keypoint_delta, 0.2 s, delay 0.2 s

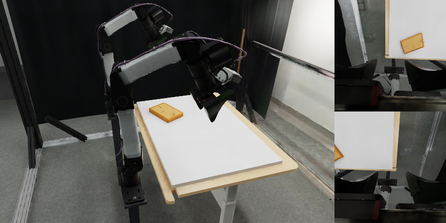R 138 427 762, 44 89 15, 30 1 -95, 87. L -67 422 1434, 45 88 14, 28 1 -96, 87. Camera 731, 0 49 87, 100 0 0

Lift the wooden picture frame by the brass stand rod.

L512522477482502536504506452
